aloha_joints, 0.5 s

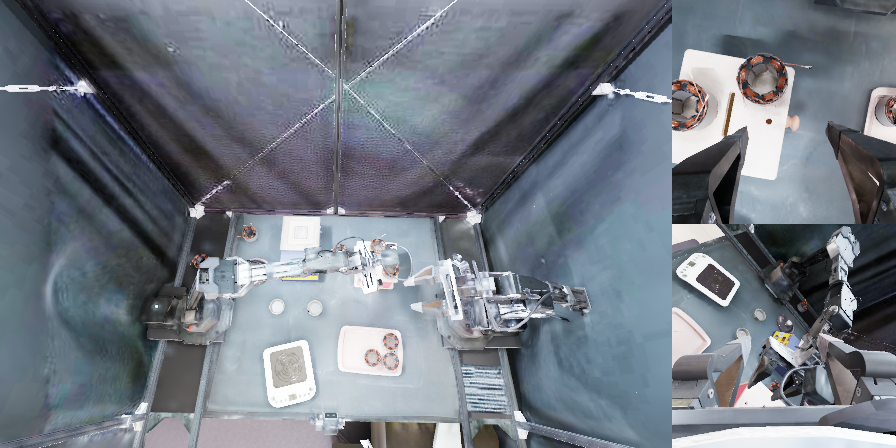R joints -3 -52 30 1 48 129, -3 -191 404, 1 89 -46, 64 34 69, 65. L joints 11 29 -28 0 54 -1, 112 -138 203, 10 -57 -82, -98 -19 1, 64. Camera -178 5 1151, 44 0 -90, 2 -100 1
[0.190, 0.503, -0.489, -0.007, 0.938, -0.024, 0.98, -0.046, -0.912, 0.519, 0.023, 0.843, 2.253, 0.99]

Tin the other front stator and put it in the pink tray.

[0.215, 0.548, -0.505, -0.006, 0.867, -0.018, 1.00, -0.045, -0.912, 0.519, 0.023, 0.843, 2.253, 1.00]
